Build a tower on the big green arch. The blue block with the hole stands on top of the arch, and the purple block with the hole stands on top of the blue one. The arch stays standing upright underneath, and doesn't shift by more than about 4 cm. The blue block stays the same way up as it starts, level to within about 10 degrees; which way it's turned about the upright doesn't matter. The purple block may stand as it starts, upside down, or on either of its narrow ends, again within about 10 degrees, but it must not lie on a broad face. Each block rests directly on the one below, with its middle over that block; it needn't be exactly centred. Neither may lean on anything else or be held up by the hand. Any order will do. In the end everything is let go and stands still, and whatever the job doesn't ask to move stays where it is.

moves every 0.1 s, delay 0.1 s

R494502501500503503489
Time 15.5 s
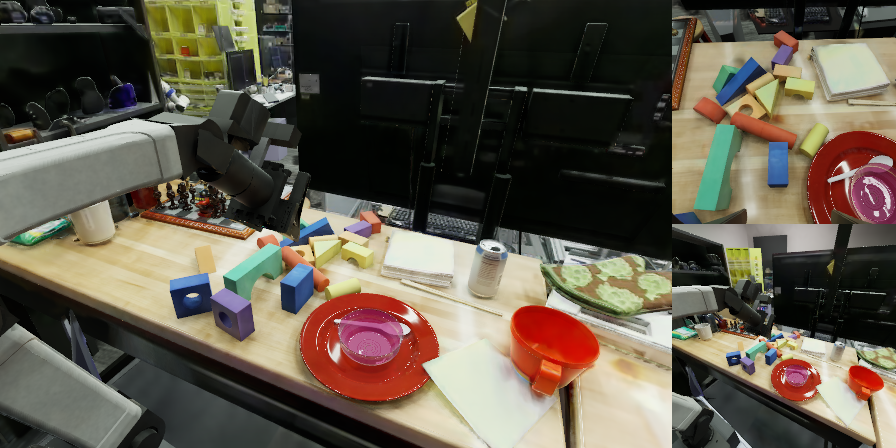C529 R477581384534567566589500454073

R488504502500505506489
R478509504500510511495
R471513503499514515506
R465518502498519518500
R462523499495522520500
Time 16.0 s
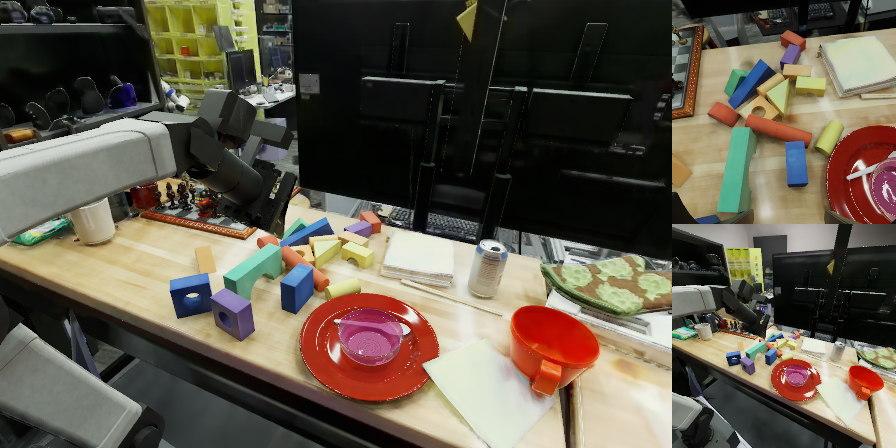C529 R470581387532567567586509450061

R460526497493525521500
R460530496492526521500
R472528495491522516500
R473529495490523514500
R471529495490524512500
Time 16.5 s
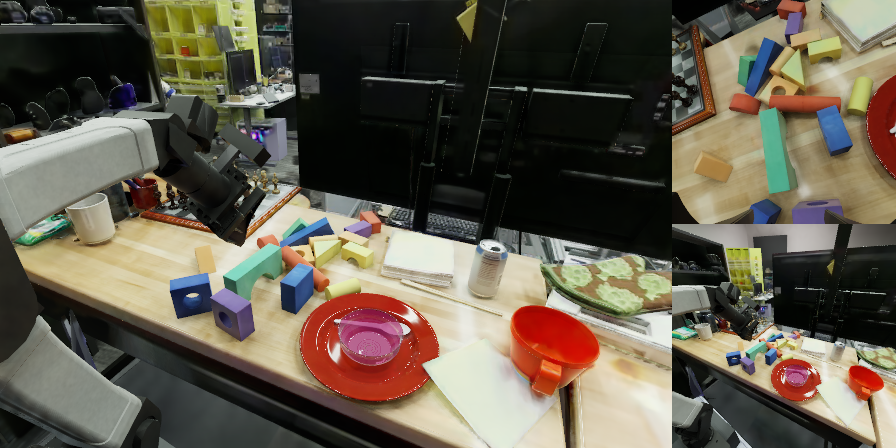C529 R454585390530574560571525434061

R472527496491521510500
R469527496491522509500
R470527496491523507500
R469528497492524506500
R467528497491518503500
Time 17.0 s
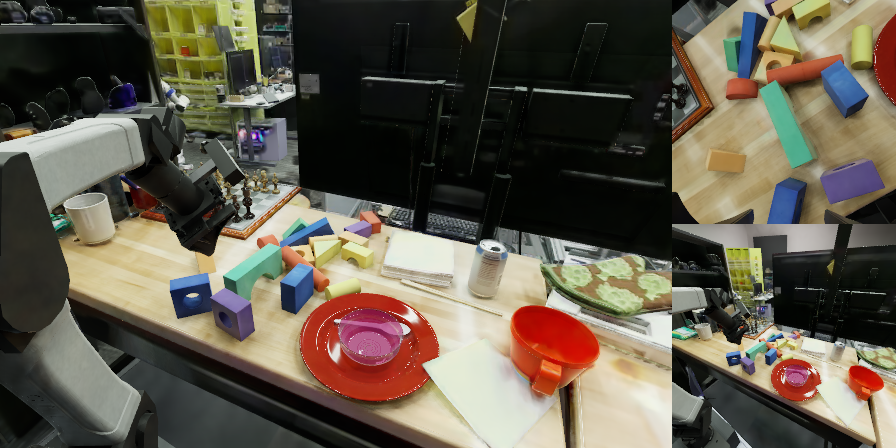C529 R439591392531580551553530421061

R473526496491513501500
R479523496491509499500
R484520495492507498500
R488519495492506497500
R493517494493504497500
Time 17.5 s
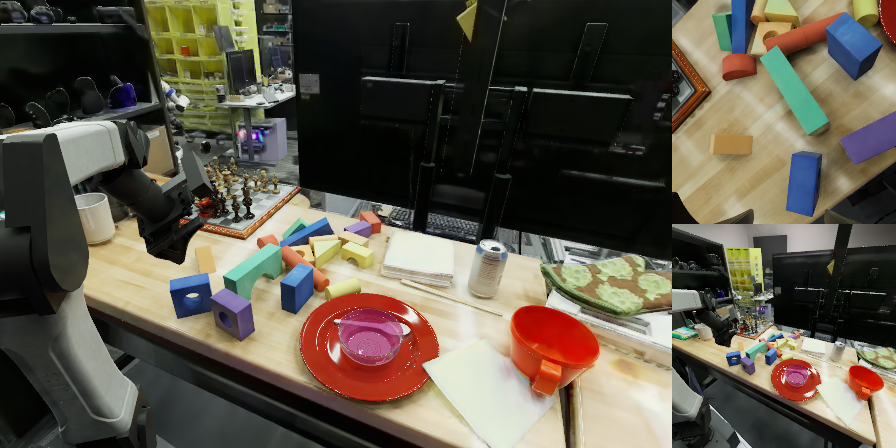C529 R426596393533583546544529415061

R495516494492503497500
R497515493492501496500
R496516494492500496500
R495517493492499496500
R495517493492499496500
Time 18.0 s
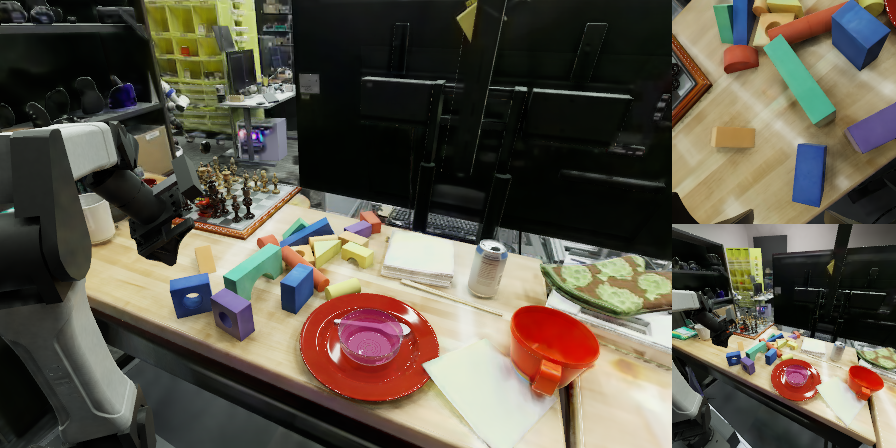C529 R422598394533583545544528415061

R495516494492499496500
R497515495492500496500
R500514495493500496500
R502513493493501497500
R503513492493501497500
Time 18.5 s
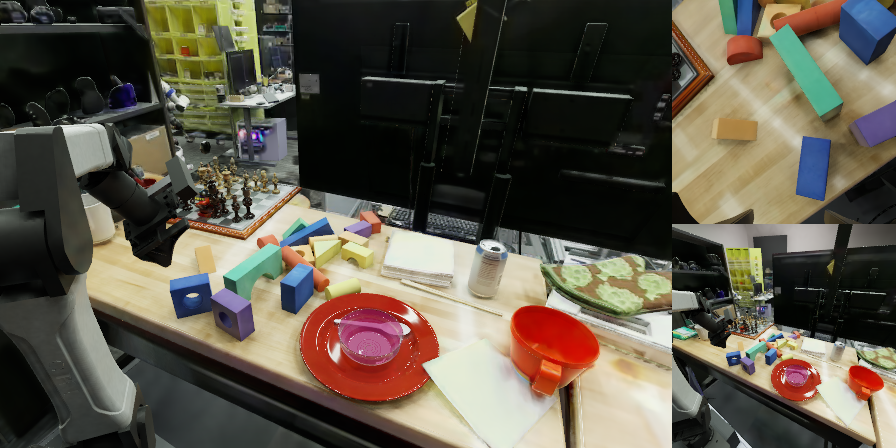C529 R419599394532584545547527416061

R503513492493501497500
R503513492493501496500
R503511493494501497500
R503508494495501498500
R502503496
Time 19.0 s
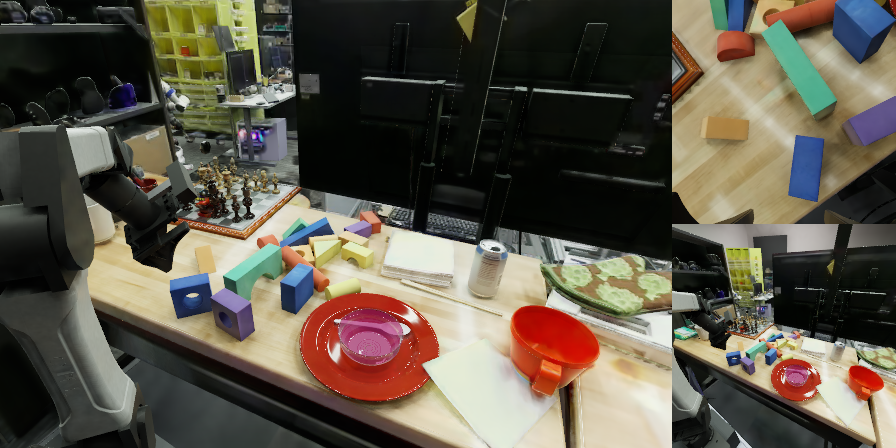C529 R420601393534585541547522414061

R502501498
hold
hold
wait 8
R502512501497501499500
R506523500493503498500
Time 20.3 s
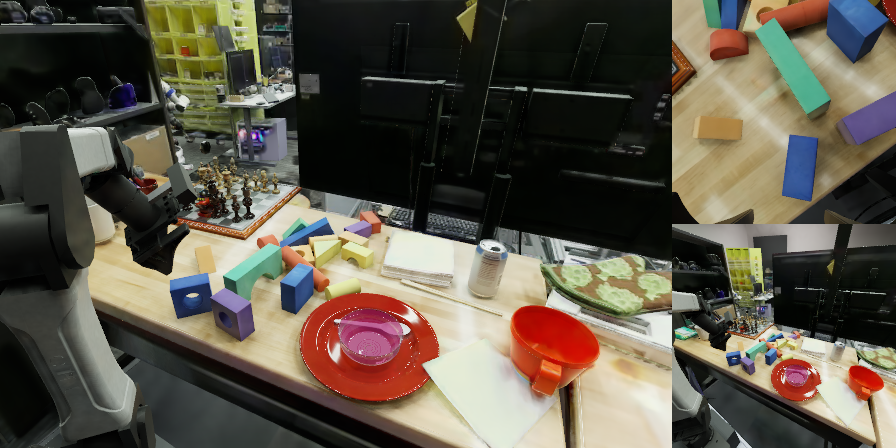C529 R420602392535585539547520414061

R510533501490505497500
R514535501489506497500
R516530501491507498500
R513522500494505498500
R510516501495504499500
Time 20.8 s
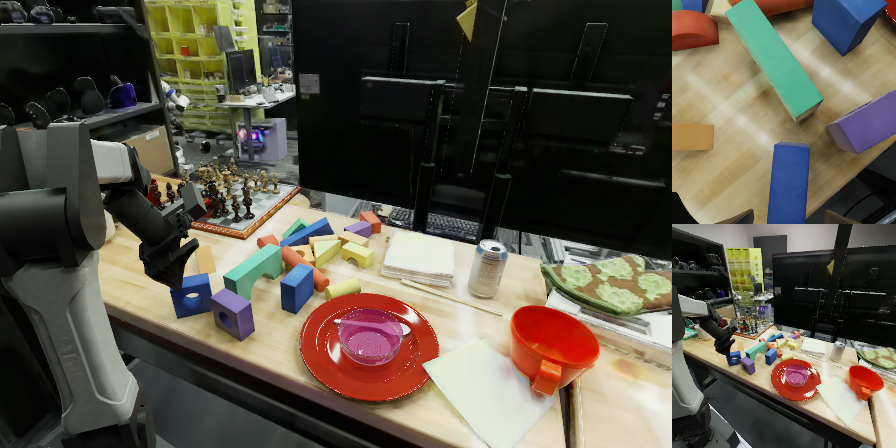C529 R424614393540588525543506410061

R508514501496503499500
R508514502496503499500
R508511502497503499500
R506508503498503499500
R506507503499503500500
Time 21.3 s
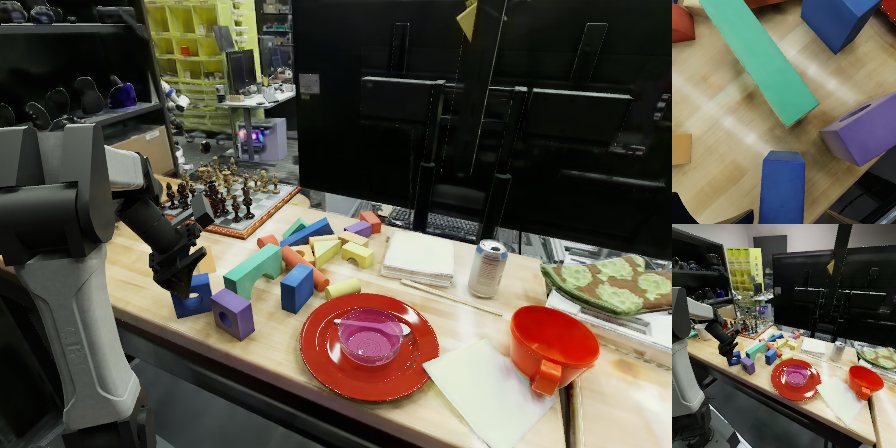C529 R426619393542589518540500408061

R506507502499503500500
R507508502498503500500
R505506502
R503504502
R502501501
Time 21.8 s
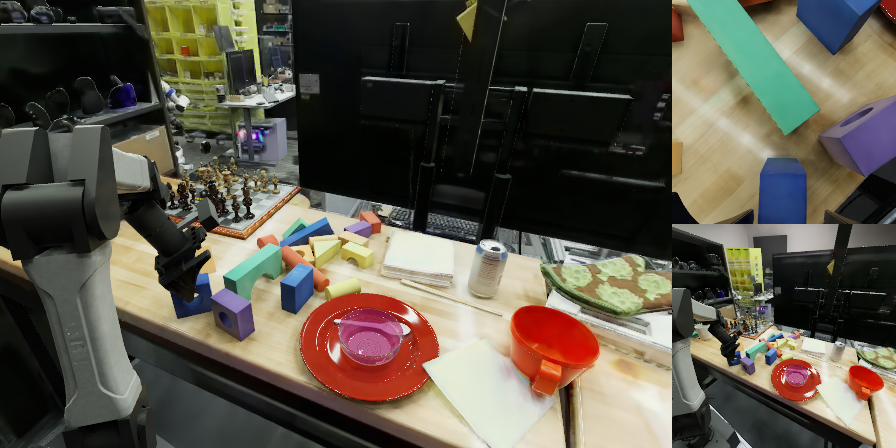C529 R428622393543589515538497408061

hold
hold
hold
hold
hold
hold
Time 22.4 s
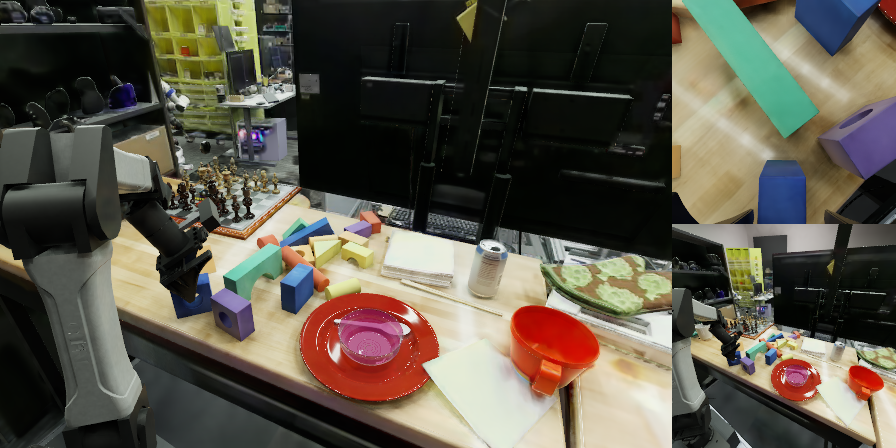C529 R428622393543589515537497407061

hold
R500500500501500500460
R500500500501500500460
R500500500501500500460
R500500500500500500468
R500500500500500500468
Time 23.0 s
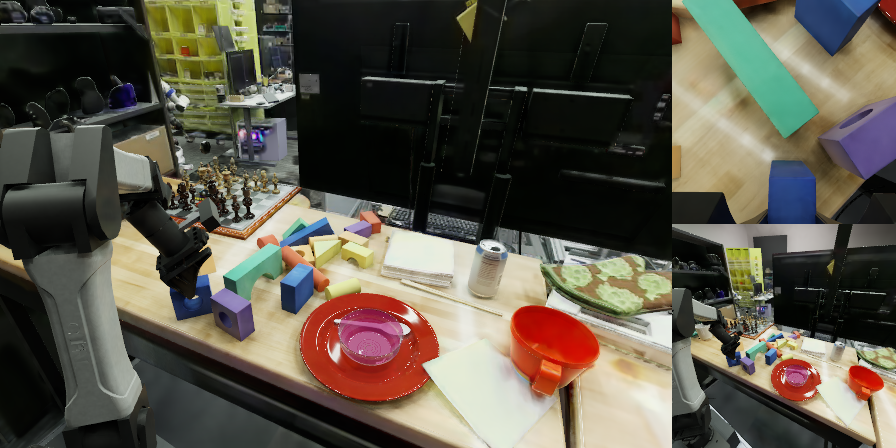C529 R428622393543589515537497407033

R500500500500500500469
R500493497503500500490
R500485494505500501490
R500472489508496502490
R500460486511493503490
R500450484512485504490
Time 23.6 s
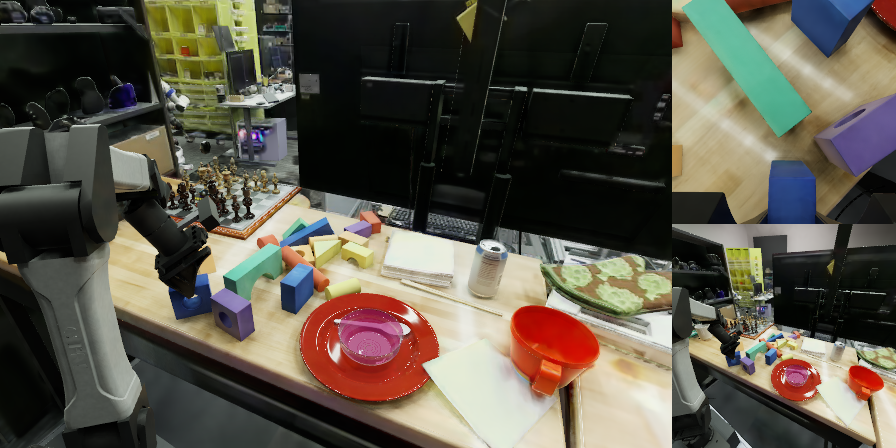C529 R429618392543589518537501407033

R499448483512479504490
R500451481510475503490
R500454481509472501490
R509465494505474499490
R518475507501477497490
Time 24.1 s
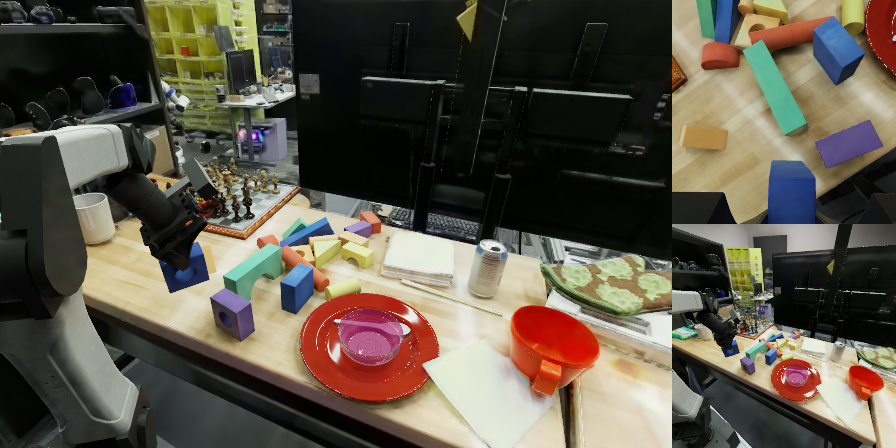C529 R431597387534585541555518418033

R521484515498481496490
R521491526496481496490
R520499532494480496490
R522507535492479496490
R513506525494482498490
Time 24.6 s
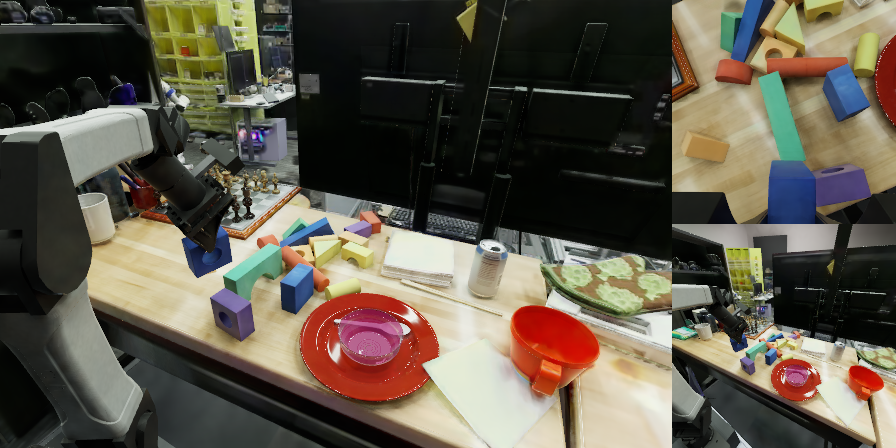C529 R442593394532585542568511427033

R512504524496482498490
R511501524497482498490
R514501527498483498490
R513503525498484498490
R509503520498485499490
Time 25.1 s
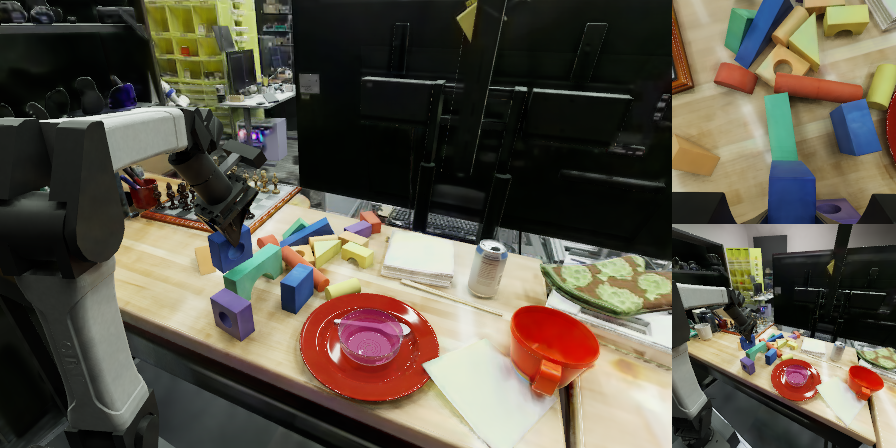C529 R450596402529587540578503437033

R504500515499488499490
R503499514500490500490
R502499513500492500490
R503500513500493501490
R503501512500494501490
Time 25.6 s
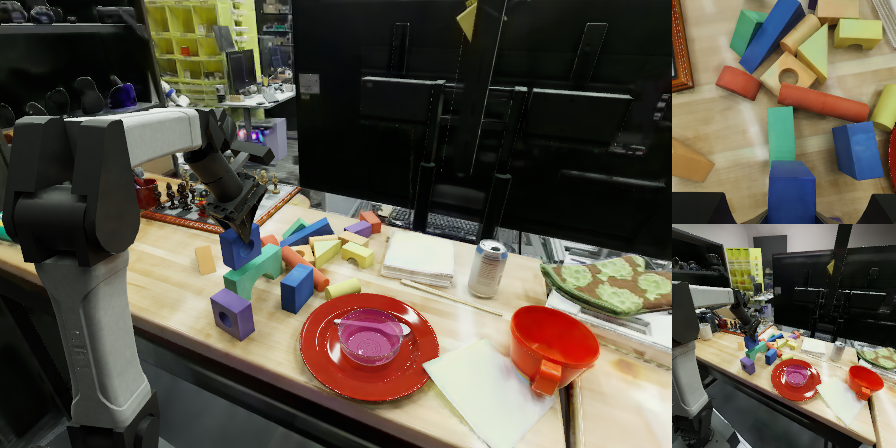C529 R453597406527587540583500444033

R503502511500494501490
R502501512501494501490
R501500511501495501490
R500499510501495501490
R498499509501495501490
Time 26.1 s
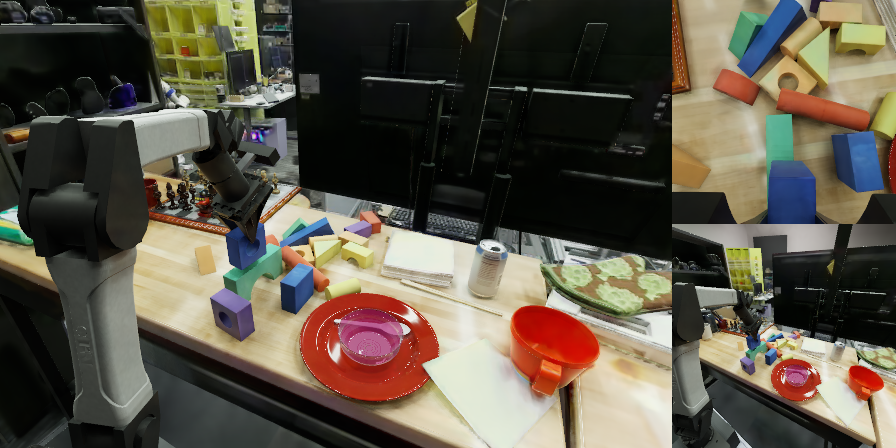C529 R455598409526588540584499445033

R497499507501496501490
R497499506501496501490
R497499506501496501490
R497499505501496501490
R498500504
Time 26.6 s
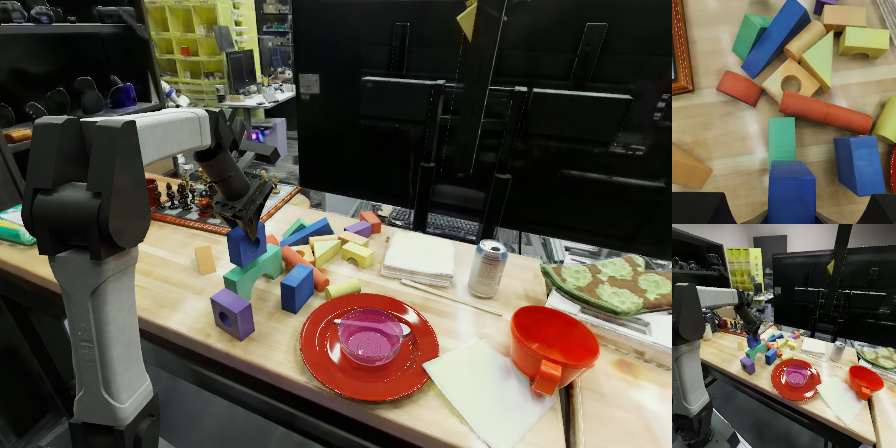C529 R455598410525588541585500447033

R499500502
hold
hold
hold
hold
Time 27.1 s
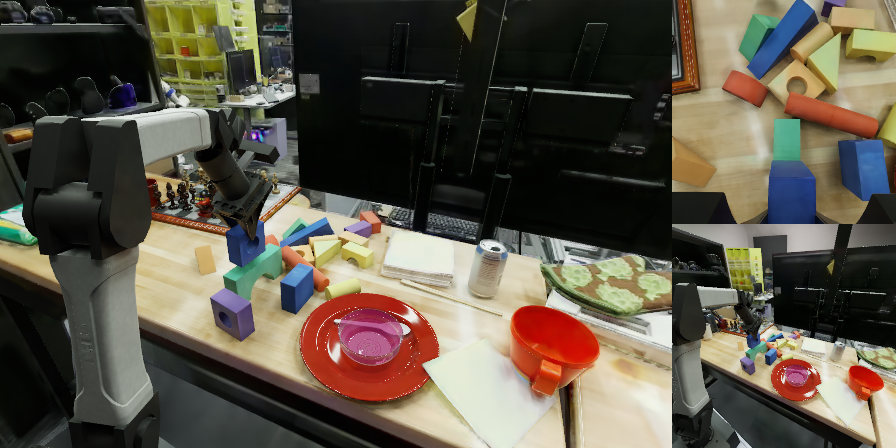C529 R455598410524588542586501449032

R501502502
R502503505
R503504505499501500490
R504505506
R504505505
R504504504
R504505504499501500490
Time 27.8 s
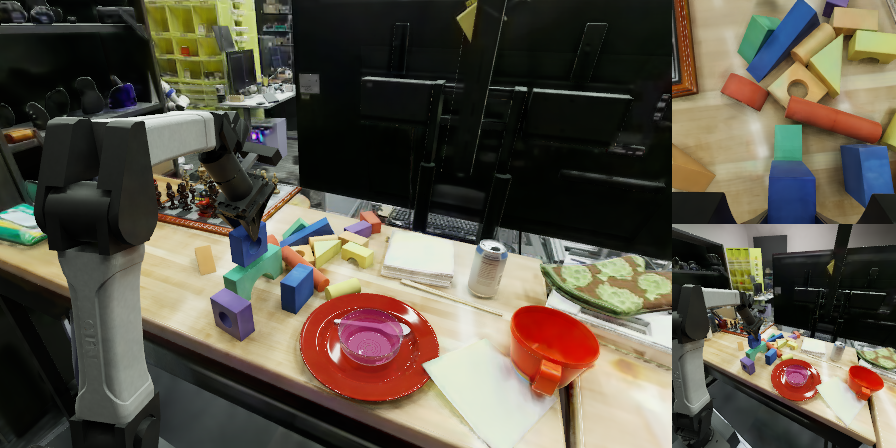C529 R456600413524588541586501449032

R503505505
R503505504499501500490
R502507502498501500490
R502508501
R502507501498501500490
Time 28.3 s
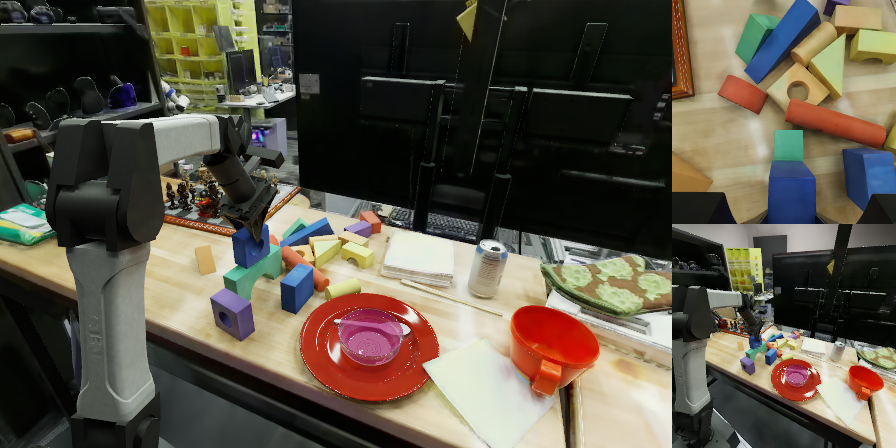C529 R456602415524589539586500449032

R502505500
R502503499
R501502498
R501502498
R501502498
R501502498
R501502498
R501502498
R500502498
R500501498
R500501498
R499501498
R499501498
R499501498
R499501499
R500501499
R500501499
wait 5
R499500499499500500531
R499500499499500500531
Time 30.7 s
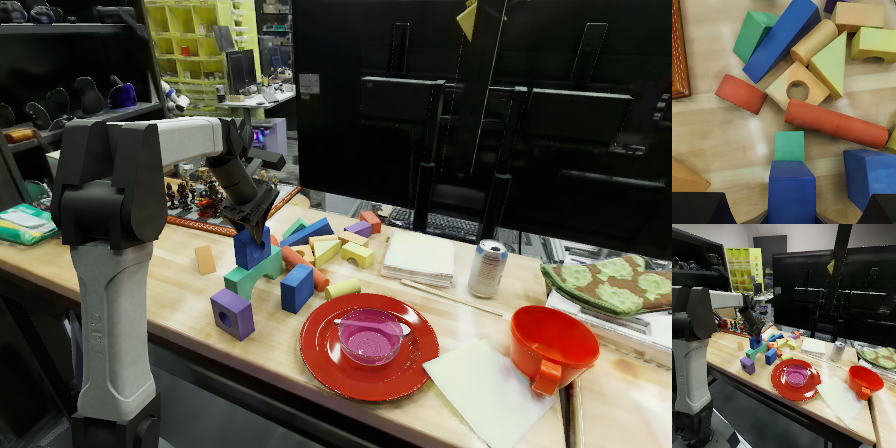C529 R457604415524589539586500448033

R499500498499500500530
R499498499500500500509
R498489497502500500500
R496482495504500499500
R492469489508498499500
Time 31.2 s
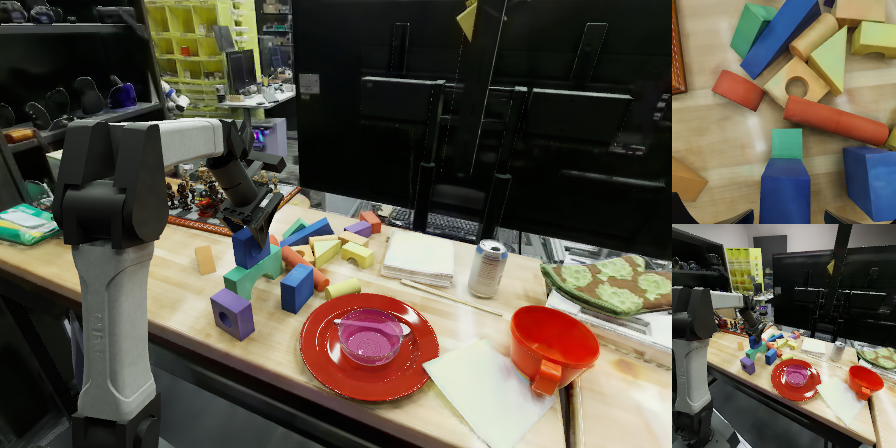C529 R457605414523590537586499448061

R489456485511496498500
R489452480511488497500
R490456479509480496500
R491470477505474494500
R492483474501470494500
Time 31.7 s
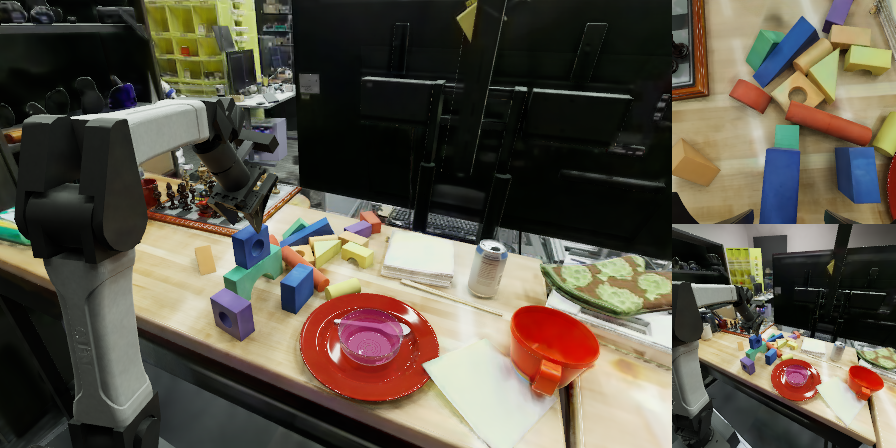C529 R456592410522585547589501455061

R495490472500468493500
R498490471501467493500
R501490470502468492500
R502489471503468491500
R501491472505467491500
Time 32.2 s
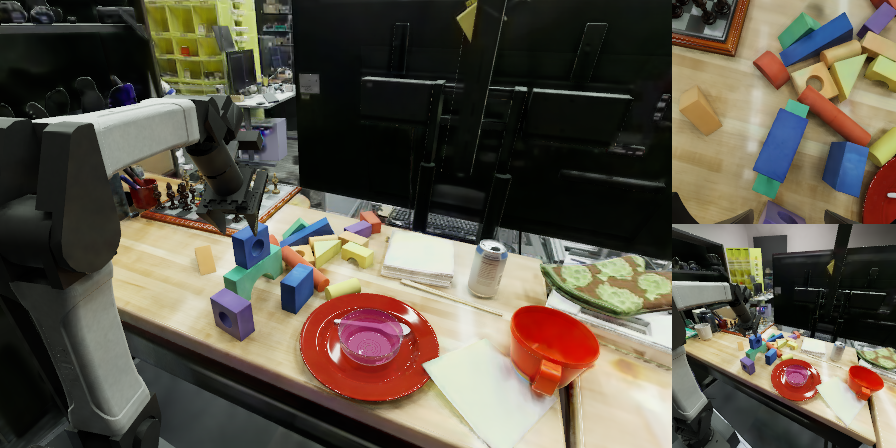C529 R455590399511586550599495487061

R501492472505467491500
R502494472506467490500
R502494474508467489500
R501500474507467489500
R501504475508467489500
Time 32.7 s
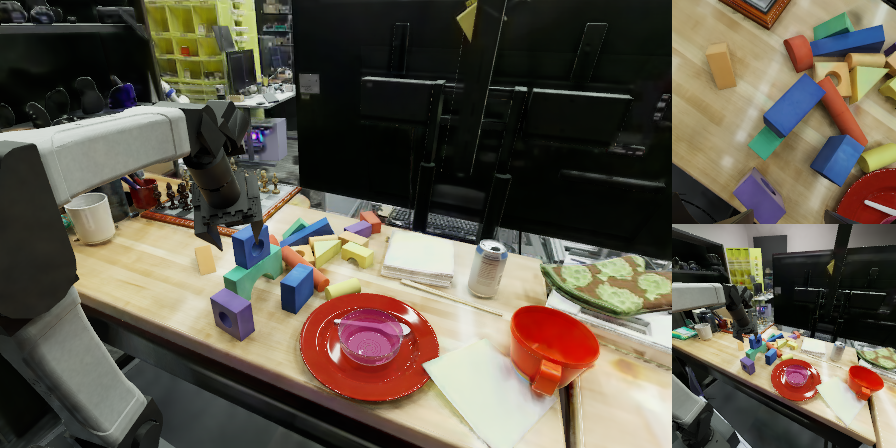C529 R458590387500585553597487521061

R500510480507466490500
R500515483507466490500
R498509493507473492500
R498509496507476493500
R498507498508478494500
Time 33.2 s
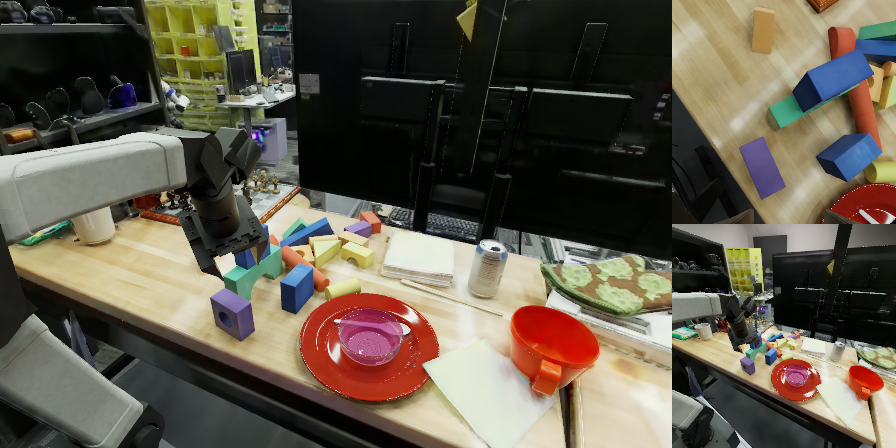C529 R459596378488585552585481550061

R499509496508479494500
R499506498508482495500
R498503500508485495500
R498502501508489496500
R499503500507492497500
